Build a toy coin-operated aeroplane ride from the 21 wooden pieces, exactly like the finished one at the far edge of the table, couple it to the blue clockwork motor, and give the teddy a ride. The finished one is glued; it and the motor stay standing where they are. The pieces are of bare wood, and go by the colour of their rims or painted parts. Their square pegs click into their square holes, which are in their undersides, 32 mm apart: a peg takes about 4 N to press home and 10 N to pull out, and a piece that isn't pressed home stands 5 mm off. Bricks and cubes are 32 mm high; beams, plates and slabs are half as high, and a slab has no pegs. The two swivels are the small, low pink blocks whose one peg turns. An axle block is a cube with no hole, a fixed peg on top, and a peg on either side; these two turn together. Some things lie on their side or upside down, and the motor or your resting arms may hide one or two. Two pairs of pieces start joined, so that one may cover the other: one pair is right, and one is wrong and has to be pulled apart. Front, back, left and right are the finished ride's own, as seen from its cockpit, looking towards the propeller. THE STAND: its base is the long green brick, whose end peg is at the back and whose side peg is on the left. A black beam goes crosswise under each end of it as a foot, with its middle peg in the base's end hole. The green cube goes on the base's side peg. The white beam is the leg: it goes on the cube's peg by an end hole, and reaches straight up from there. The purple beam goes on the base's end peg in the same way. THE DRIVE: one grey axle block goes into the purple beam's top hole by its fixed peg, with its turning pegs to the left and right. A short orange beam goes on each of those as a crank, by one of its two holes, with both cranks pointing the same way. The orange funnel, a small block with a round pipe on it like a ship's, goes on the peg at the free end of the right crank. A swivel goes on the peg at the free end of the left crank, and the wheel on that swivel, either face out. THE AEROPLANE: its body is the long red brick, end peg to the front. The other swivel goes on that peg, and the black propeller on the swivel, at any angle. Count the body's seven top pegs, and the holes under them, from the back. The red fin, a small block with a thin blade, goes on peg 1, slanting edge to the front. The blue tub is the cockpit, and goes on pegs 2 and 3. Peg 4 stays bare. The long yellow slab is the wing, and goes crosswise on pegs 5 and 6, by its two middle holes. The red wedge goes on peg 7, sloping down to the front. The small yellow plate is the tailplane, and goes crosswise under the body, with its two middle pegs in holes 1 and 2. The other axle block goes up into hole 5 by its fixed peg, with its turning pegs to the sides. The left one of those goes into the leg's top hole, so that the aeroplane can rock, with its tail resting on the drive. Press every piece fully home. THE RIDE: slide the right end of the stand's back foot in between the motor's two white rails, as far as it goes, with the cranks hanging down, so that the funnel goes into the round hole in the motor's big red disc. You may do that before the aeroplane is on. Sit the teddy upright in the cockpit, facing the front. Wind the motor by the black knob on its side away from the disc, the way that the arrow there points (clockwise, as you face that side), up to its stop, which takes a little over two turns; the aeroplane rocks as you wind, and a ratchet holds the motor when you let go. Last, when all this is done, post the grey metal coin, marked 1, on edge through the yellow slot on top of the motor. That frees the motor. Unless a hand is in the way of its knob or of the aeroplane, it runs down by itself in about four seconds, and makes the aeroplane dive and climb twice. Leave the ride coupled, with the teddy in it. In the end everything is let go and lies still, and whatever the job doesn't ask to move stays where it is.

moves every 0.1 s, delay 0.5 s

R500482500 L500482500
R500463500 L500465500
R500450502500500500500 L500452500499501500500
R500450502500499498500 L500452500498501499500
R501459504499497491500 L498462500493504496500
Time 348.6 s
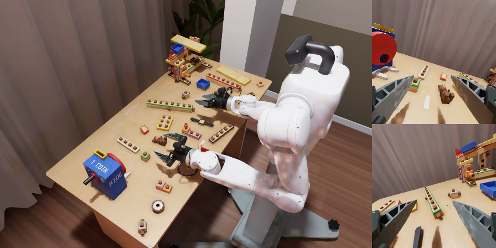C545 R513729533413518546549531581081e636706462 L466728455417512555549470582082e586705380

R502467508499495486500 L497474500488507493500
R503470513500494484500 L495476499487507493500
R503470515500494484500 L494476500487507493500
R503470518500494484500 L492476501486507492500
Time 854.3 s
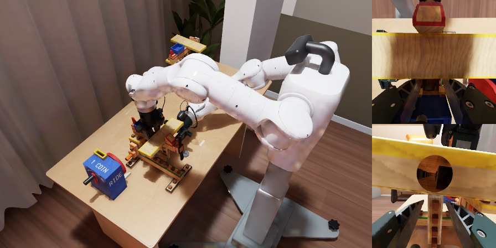C545 R473722450443500418418500557049e573676509 L461716452509599493443499418039e503608409

R513499520 L500491500503500504500
R518499526 L499488501503500504500
R518500528 L498482501503500505500
R516501525 L498477500503500505500
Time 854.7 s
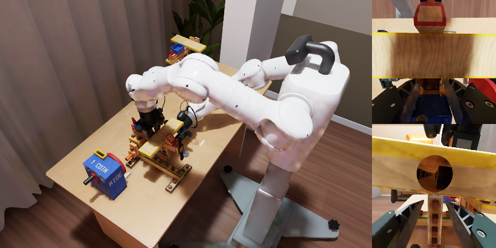C545 R473722450443500418418500557049e573676509 L461715452509599493443500418039e503608409

R509500513 L497471501504500506500
R503500505 L496469501505500507500
L496468501505500507500
L497468501505500507500
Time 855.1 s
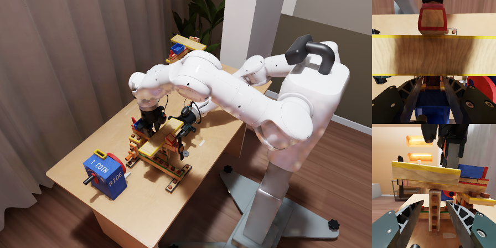C545 R478722458442499418418500558049e577675515 L461712453503600498443500418039e505603405

L499469500503500505500
L502470498
L503471497502494498510
L504471496503488496510
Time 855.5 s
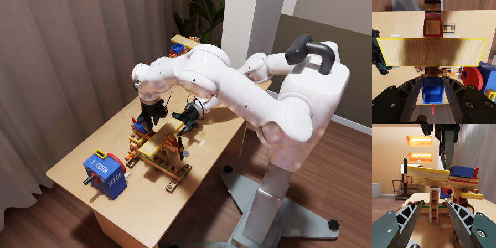C545 R481722463442500418418500558049e580674519 L460701454494600504443500418039e508595399

L505472492505481495506
L507472490507476493500
L512480483507474492500
L516488479507474492500e515489473
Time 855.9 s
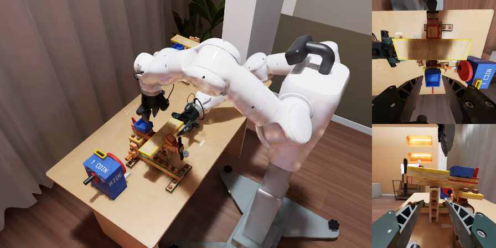C545 R481722463442500418418500558049e580674519 L461689454490599508444501417041e513588394

L521494477507474492500e513493465
L523496478508474491500
L523498478508475490500
L522500477508474491500
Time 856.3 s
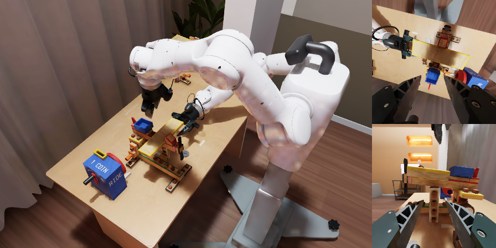C545 R481722463442500418418500558049e580674519 L464678451497599515471514405048e520582391

L521506478507474491500
L522509479508474491500
L519515482508474490500e512504470
L518519483508474490500
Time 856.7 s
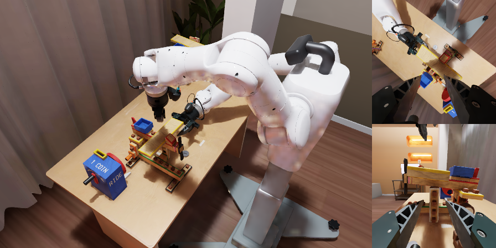C545 R481722463442500418418500558049e580674519 L472676443502597526511525404048e526579380

L515524487508474490500
L513527489508474490500
L510529491508474490500
L509530493508474490500
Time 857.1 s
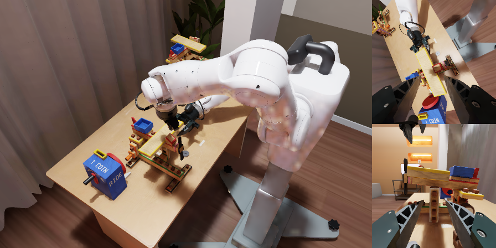C545 R481722463442500418418500558049e580674519 L480678434502593537549531419048e533577369

L508531494508474490500
L508532494508474490500
L509532494507474489500
L509532494507474489500
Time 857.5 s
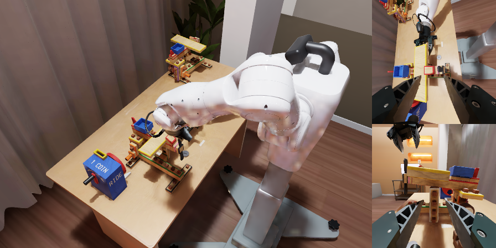C545 R481722463442500418418500558049e580674519 L485688430497588548579531448048e534581361

L509532494509475491500
L509534494510474491500e483524489
L510534494511474493500e481529489
L510535493511474495500
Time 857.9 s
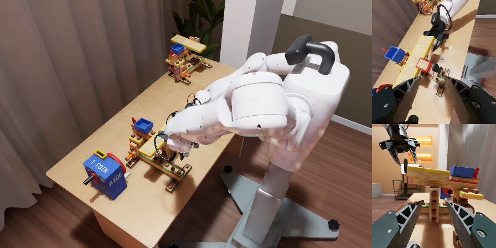C545 R481722463442500418418500558049e580674519 L487700428488582556596524485048e531586355

L512536494512474497500
L510535495512474500500
L511535496513476502500
L509535497514476503500e507586472
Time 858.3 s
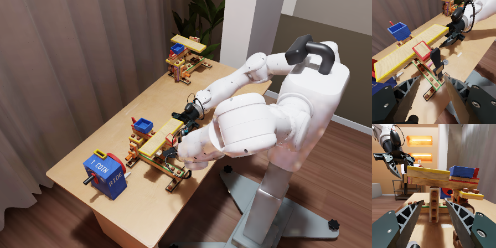C545 R481722463442500418418500558049e580674519 L488712426474576560596513525048e525596349

L506532497511479504500
L503526499509482504500
L495521504506488503500
L490521507504493501500
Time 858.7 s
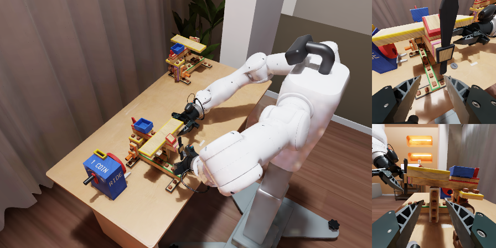C545 R481722463442500418418500558049e580674519 L489723423454566559582507556048e519613342

L485515509502497501500
L483512510e515527501
L488505507e511516500
L495502501
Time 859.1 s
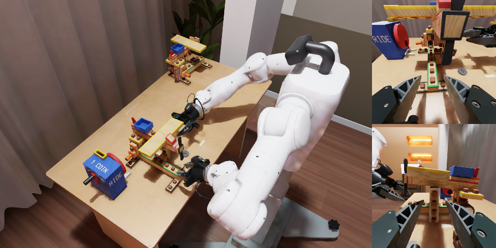C545 R481722463442500418418500558049e580674519 L490735423432552551561501579048e526647332

hold
hold
hold
hold
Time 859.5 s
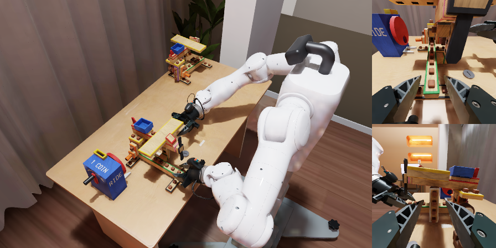C545 R481722463442500418418500558049e580674519 L485741427429550550558500582048e532660332

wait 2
L493505505
L486510511
L482510513
L484508511
L488507508
L491505506e506514505
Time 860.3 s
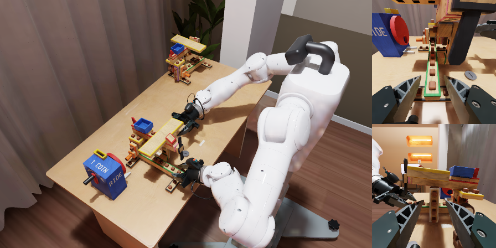C545 R481722463442500418418500558049e580674519 L484742427429550550557500582048e533662332

L495503504e505509503
L498501501
L500501500500499500460
L500500500500499500460
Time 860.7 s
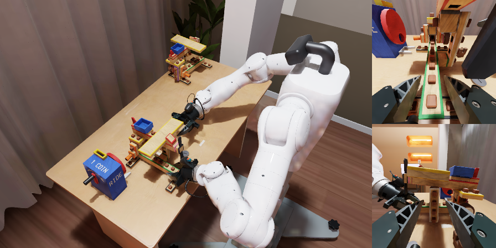C545 R481722463442500418418500558049e580674519 L478745432429550550557500582048e535669334

L500500501500500500465
L500500500500500500470
L500500500500500500470
L500500500500500500470
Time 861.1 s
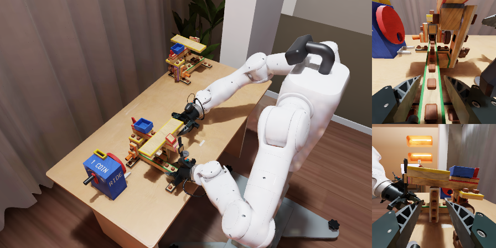C545 R481722463442500418418500558049e580674519 L476747433429550550557500582042e536672335

hold
hold
hold
hold
